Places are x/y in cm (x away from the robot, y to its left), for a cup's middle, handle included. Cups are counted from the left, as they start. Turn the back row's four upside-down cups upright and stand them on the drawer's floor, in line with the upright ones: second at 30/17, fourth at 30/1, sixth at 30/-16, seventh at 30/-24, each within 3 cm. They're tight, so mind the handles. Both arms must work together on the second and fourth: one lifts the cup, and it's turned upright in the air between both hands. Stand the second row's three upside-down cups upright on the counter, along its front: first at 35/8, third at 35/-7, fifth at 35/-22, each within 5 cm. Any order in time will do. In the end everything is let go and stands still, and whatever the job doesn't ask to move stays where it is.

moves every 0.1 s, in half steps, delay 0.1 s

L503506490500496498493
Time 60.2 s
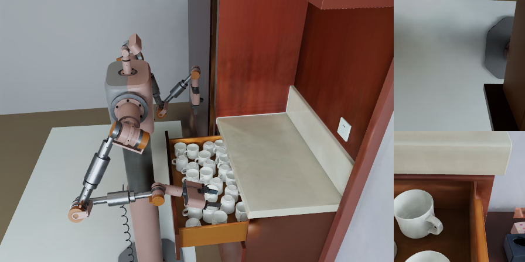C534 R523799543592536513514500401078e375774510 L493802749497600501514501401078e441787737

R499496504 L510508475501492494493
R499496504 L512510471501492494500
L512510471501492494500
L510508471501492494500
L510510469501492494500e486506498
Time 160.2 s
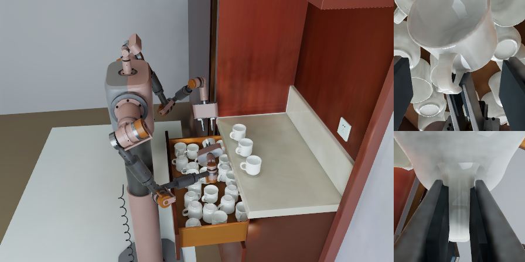C534 R514812669497525597408536488009e449794549 L514797685512595471597483485044e453781737

R498498500502508512492 L499496496495496503500e508490525
R498500498502508512492 L500496500
R500500498502508512492 L500498498498498502500
R500496500502508512492 L501498496497496504500
R500498500501504506492e502502488 Le506494517
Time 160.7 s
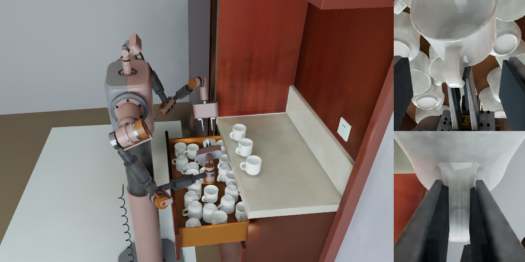C534 R515812668503523597403526497009e447794547 L514796684511594469598485489044e454780740

R498498500501504506492e502502486 L501498496498498502500e507492523
R498498500503506510492 L500496498498498502500
R500498498502508512492 L500496498496498501500
R500500498502508512492 L501496496496496501500
R500498500503508510492 L501498496
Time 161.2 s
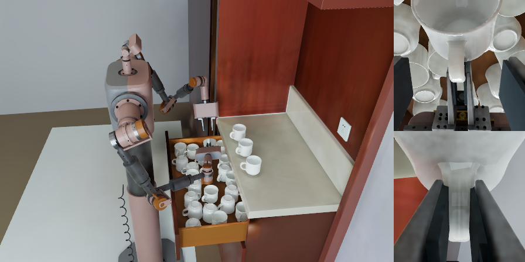C534 R515811668507522597401516503009e445795546 L514795683510594467599487492044e455779742

R498498500501504506492 Le506494517
Re506500489 Le506494517
Re507500491
hold
hold
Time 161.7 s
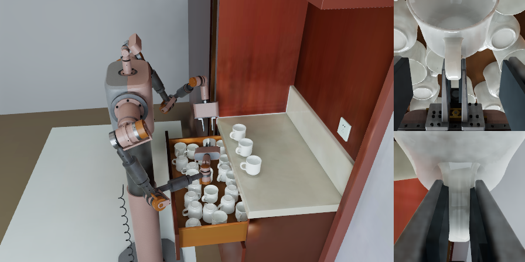C534 R515811668508521597401512506009e443795546 L515795682510593466599487493044e455778743

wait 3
R501486518508500501492
R501474535514500500492
R501464538516500500492
R501460536514500500492
R500464528508500501492e513496508
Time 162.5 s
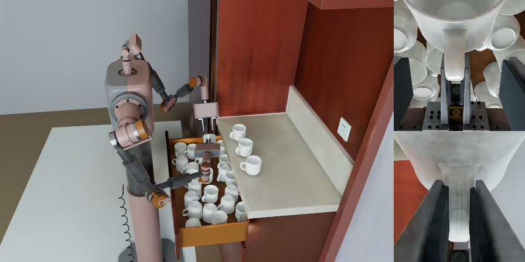C534 R515806674508513599401512507009e443795550 L515795682510593466599487493044e455778743

R497468518e517498494
R496470514
R497476510
R499486504
R500496502
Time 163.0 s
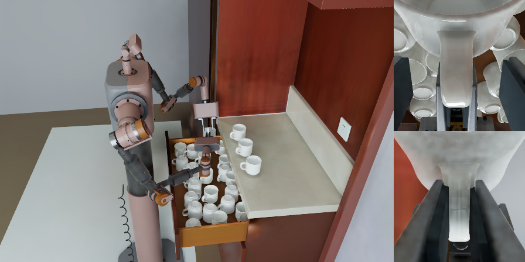C534 R515798679508510599401511507009e446794551 L515795682510593466599487493044e455778743

hold
hold
hold
L500500500500500502460
L500500500500500502460
L500500500500500500478
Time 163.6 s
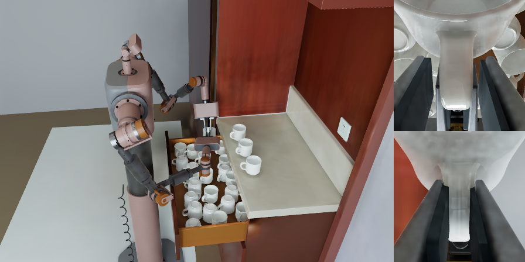C534 R515798679508510599401512507009e446794551 L515795682510593466599487493016e455778743

L498500500500500500492
L500500500500500500492
L500500500500500500492
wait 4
R500500500502500498514
R500500500502500498513
hold
hold
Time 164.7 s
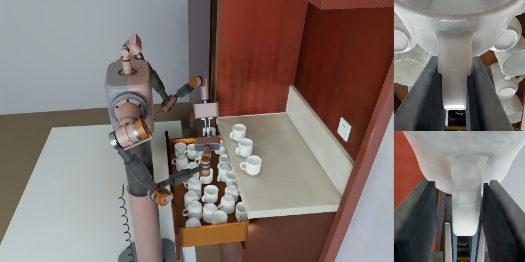C534 R515798679509509599401512507022e446794552 L514795682509594466599488493009e455778743

hold
hold
hold
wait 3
R498498488
R497498475
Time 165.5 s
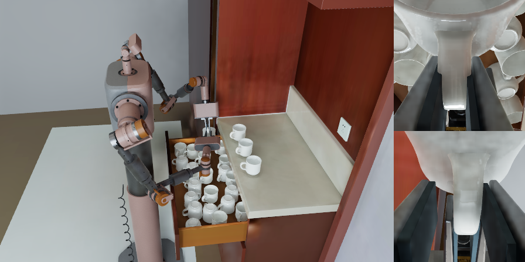C534 R515797679509509599401513508022e446794551 L514795682509594466599488493009e455778743

R498498471
R499500476e506502471
R499500480e508502471 Le502494514
R497502479 Le504494517
R501500478 L497512504511510493492
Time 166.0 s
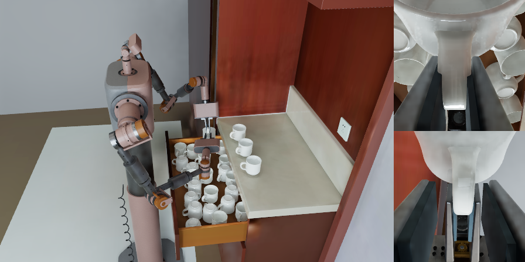C534 R514797673509509599401512508022e445795545 L514795682509594466599488493009e456778744

R499500478 L497522504522520489492
R499500480 L495526503526524488492
R499500478 L493528503526524488492
R499500478 L493528503526524488492
R499500478 L493528503526524488492
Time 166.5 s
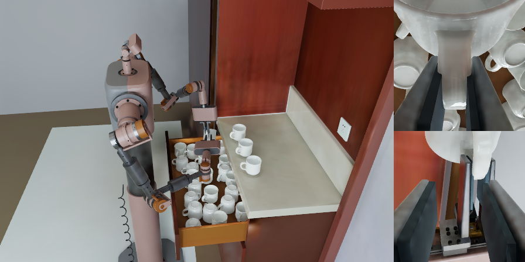C534 R515796667509509599401513508022e444795541 L513801683513598482594482471009e458776746

R501500478 L493528503526524488492
R501500478 L492528503526524488492e493510481
R501502478 L492528503526524488492e484520471
R503502478 L488530500526522488492
R502500486 L492518499515512492492
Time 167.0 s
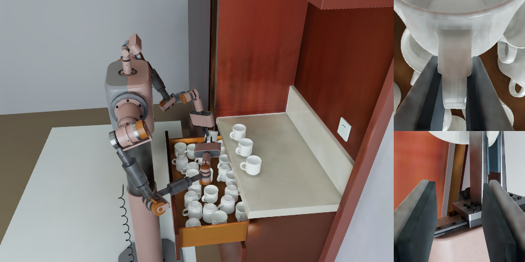C534 R515796662509509599401513508022e443796537 L512808684524597502582481447009e458777743

R502500486 L492518501515514492492e479520479
R501500482 L493524503522520489492e471526474
R502502486 L490520499513510494492
R502502486 L492518501515512494492
R503500482 L495524503524520489492e469524479
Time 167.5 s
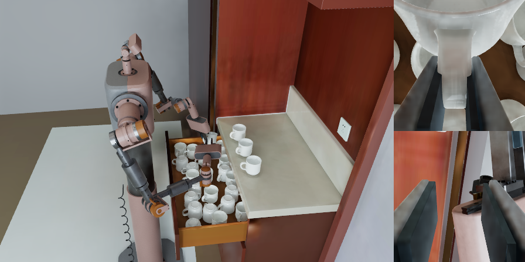C534 R515796658509509599401513508022e443796534 L510812684532594513573485433009e453781739

R503500478 L495528503526526488492e437544461
R503500478 L494530499524524489492
R503502478 L502530502522524489492
R503502476 L512528504522526489492e446528484
R502502486 L506518501513514494492e454522481
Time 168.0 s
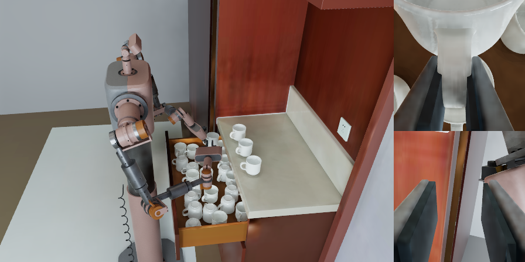C534 R516796653509509599401512508022e443795531 L511818685546585525552496415009e442788733

R501500490 L502520502503500494492
R501500490 L505526505501498490492
R500502488 L507528509504498488492e455518491
R502502488 L505526509505498491492e446520480
R502500488 L504528501496498499492
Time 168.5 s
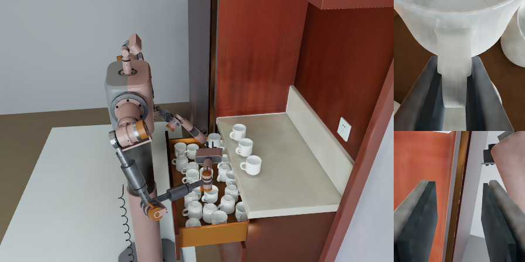C534 R516796650509509599401512508022e442795529 L512823687553580529551497414009e432792731

R502500486 L511528495489500505492
R502502484 L514526498489498505492e474508482
R503502482 L515522496491502509492e479506477
R503500480 L515520492488506514492
R503500478498500500540 L523516495492508513492
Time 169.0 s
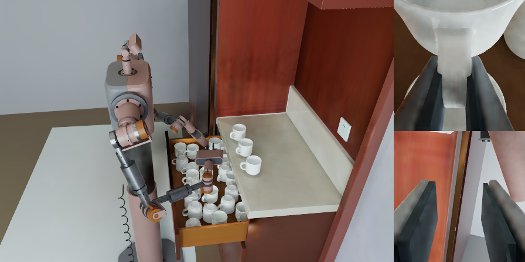C534 R517796646509509599401512508022e442795526 L514830686548585522550494414009e426794727

R503502476498500500540 L528510500497508508492
R503502476500500500536 L526506504504510501492
R503502478500500500516 L525504508510508497492
R503502478 L523504507513508496492
R503502478 L521504507513508494492
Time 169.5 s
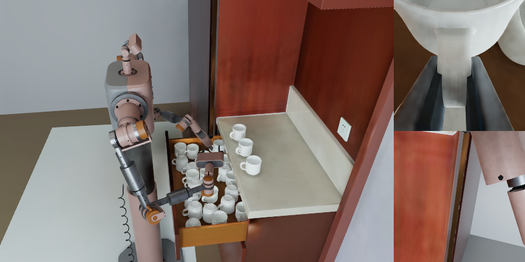C534 R518796640509509599401512508078e441795522 L521832686546586521544498410009e431792727

R503502478 L519508507511510493492e495502503
R503500478 L519512509511512493492e492502503
R503500478 L519514507507510495492
R503502478 L519514507505510497492
R503502480 L517516507505510497492
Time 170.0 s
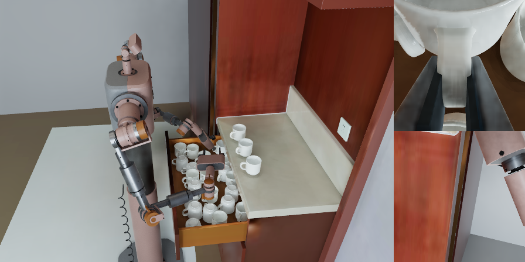C534 R519796634509509599401513508078e441794519 L525835688552582524536505407009e431792728

R503502482 L520516505503510496492e493502507
R502502484 L519516507501508496492e490504503
R502500486 L517516507499504496492
R501500490 L512512504
R501500492 L510512501498504498492
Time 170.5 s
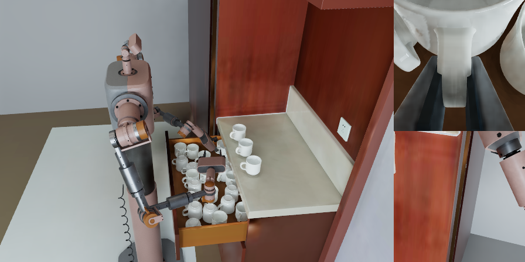C534 R519796630509509599401513508078e441794517 L529838689555580522529506405009e430793730

R501500492e495502505 L510514501498506498492
R501500492e495502505 L510516503
R503500494 L508514503498504500492e490504499
R501502496 L506512501e488504498
R501502494 L504512503496500499492
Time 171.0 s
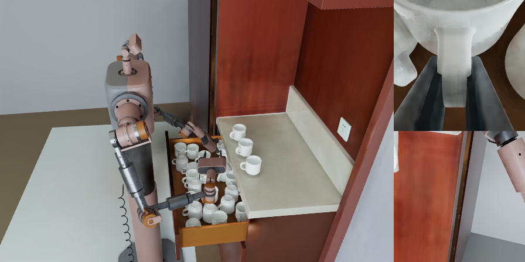C534 R520796628509509599401512508078e440794517 L532842691557580520526505404009e429793732

R501500494 L502512500
R501500496 L502510500496502499492
R499502496 L502508498
R501502496 L502508500
L500508500
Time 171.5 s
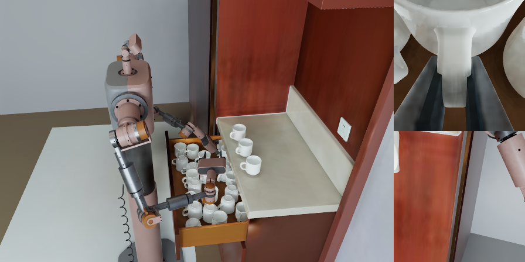C534 R520796628509509599401513508078e440794516 L532844690557581517525503403009e428793732

R500502498 L500506500498500502492
R498500498 L502506500
R501500496 L502506500
R501502496 L500506498
L500504500498502500492
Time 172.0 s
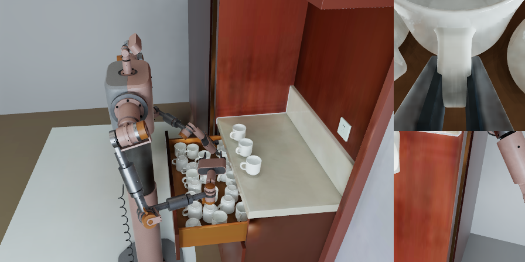C534 R520796627509509599401513508078e440793516 L532846690556581517525503403009e428793732

R500500498 L502504500
R501500496 L502504500
L500506498
L500506498498502502492
R500500498 L500506500
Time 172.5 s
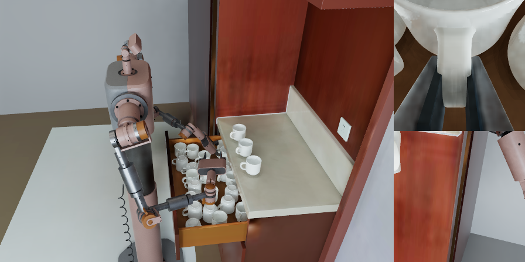C534 R520796626509509599401513508078e440793516 L531847690555582516525502403009e428793733

R501500496 L502504500
L502504498
L502504500
hold
hold
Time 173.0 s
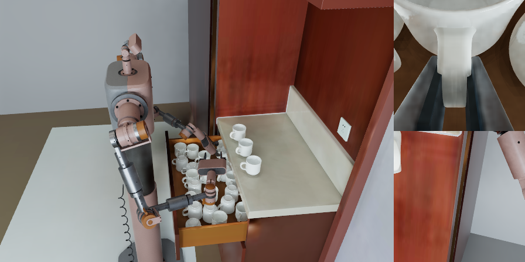C534 R520796626509509599401513508078e440793515 L531848690555582515524502403009e428793733

hold
hold
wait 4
L500500500500500500517
L500500500500500500517
L500500500500500500506
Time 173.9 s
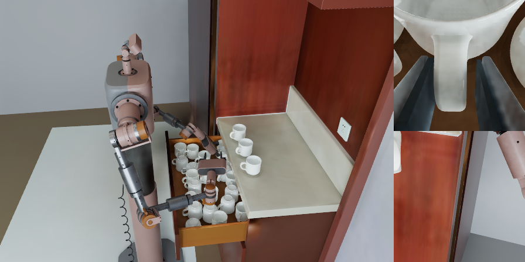C534 R520796626509509599401513508078e440793515 L532848691555582515524501403022e428793734

hold
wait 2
L490488497
L482476495
L475460490
L468452485
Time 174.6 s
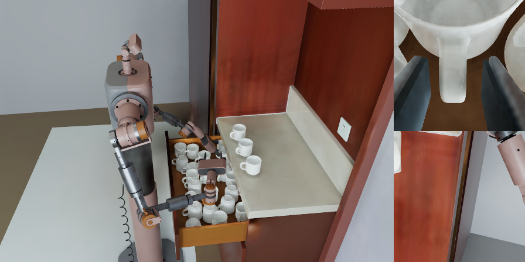C534 R520796626509509599401513508078e440793515 L530844690556582515525501403025e427793734

L479464479498506500540
L492480475498508498540
L496486473500508498532e490504482
L496488473500508498513e489504478
L496488473498508498500
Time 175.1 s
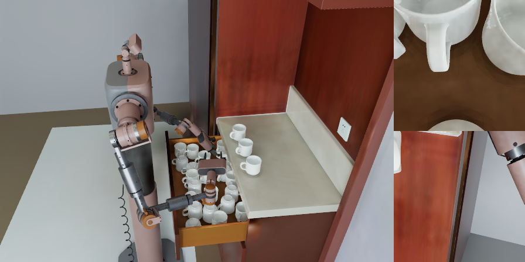C534 R520796626509509599401513508078e440793515 L526837685557581512519501402077e425794732

L495486475500508498500
L496490483
L501494482500506500500
L504496474500510500500
L502494470500510498500e492502483
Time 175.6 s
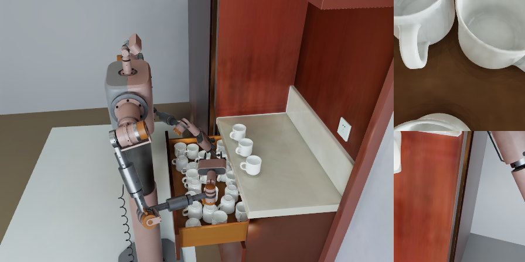C534 R520796626509509599401513508078e440793515 L525835680559580509513501401078e425794730

L502494470500510498500e489502480
L502496472498508498500
L502496472498508498500
L502494472500510498500
L501496482500508498500
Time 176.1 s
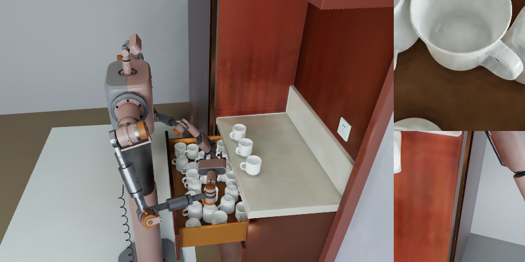C534 R520796626509509599401513508078e440793515 L526833672561579503504500400078e425794727

L501498480500506498500
L502496474500508498500e495500481
L504496474500510498500e495502481
L502494474500508500500
L501496480500506500500
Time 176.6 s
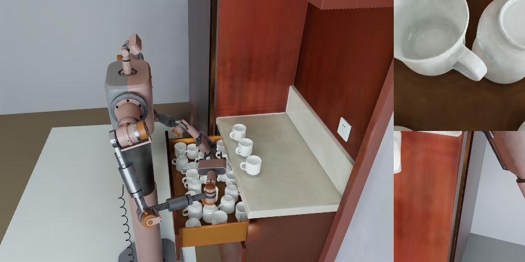C534 R520796626509509599401513508078e440793515 L527832666562578498496501400078e425794725

L503496480500506498500
L503498482500506498500
L502496484500506498500
L500496486
L499498490500504500500e492502487
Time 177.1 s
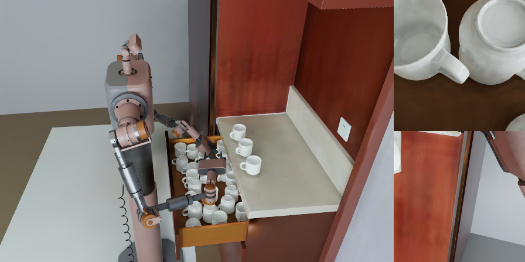C534 R520796626509509599401513508078e440793515 L527831662563578496492501400078e426794724

L501498490e492502489
L501498490498502500500
L499500490
L499500492500504500500
L501498492
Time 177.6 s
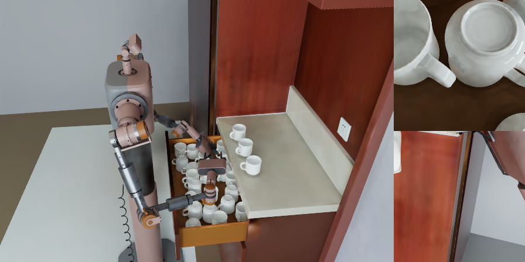C534 R520796626509509599401513508078e440793515 L528831659563577493489501401078e425794722

L501498492
L501500494500502498500
L501498494
L501498494500502500500
L501500494
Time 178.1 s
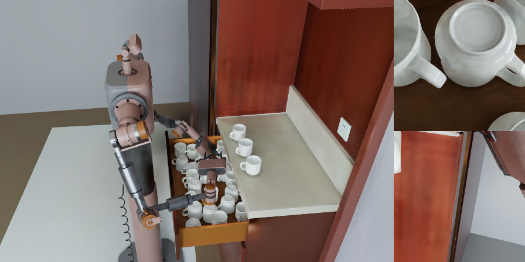C534 R520796626509509599401513508078e440793515 L527831657563577492487500401078e425794721

L501500496500502500500e493502491
L499500496e491502491
L501498494500502500500
L501498494
L501498494
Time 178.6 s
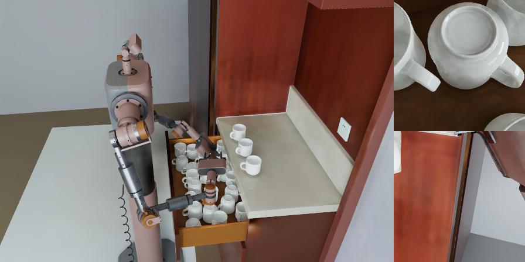C534 R520796626509509599401513508078e440793515 L528830655563577491484501401078e425794720

L501500494500502498500
L501500496
L499500496
hold
hold
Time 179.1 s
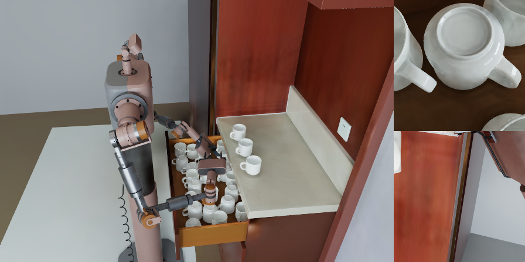C534 R520796626509509599401513508078e440793515 L528830655564577490484501401078e425794720

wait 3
L508508497
L515518494
L517522494500498500500
L512516498
L515516496500498500500
L517520494500496500500
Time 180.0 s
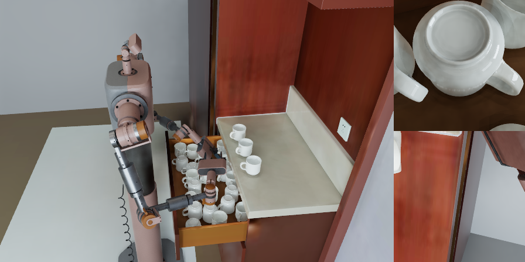C534 R520796626509509599401513508078e440793515 L530835653564577491484501401078e427793718

L517522494
L517522496500498500500
L519522497500496500500
L512514498
L512512498
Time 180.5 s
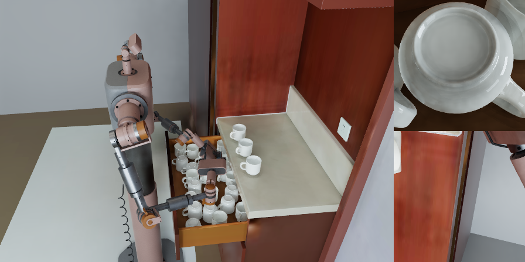C534 R520796626509509599401513508078e440793515 L535840652564577493487501401078e429792716

L517518496e520494505
L514520498e521494505
L516518500
L516518498
L514518498
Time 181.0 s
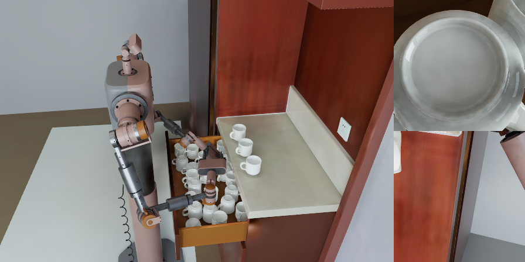C534 R520796626509509599401513508078e440793515 L539844651564576493487502401078e433791716

L514516498
L508510499
L502502500
L500500500500500500467
L500500500500500500467
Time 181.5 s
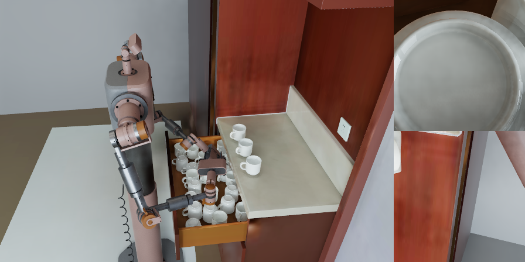C534 R520796626509509599401513508078e440793515 L541847651564576493487502401077e435790715

L500502500500498500471
L500500500500498500471
L500500500498500500471
hold
hold
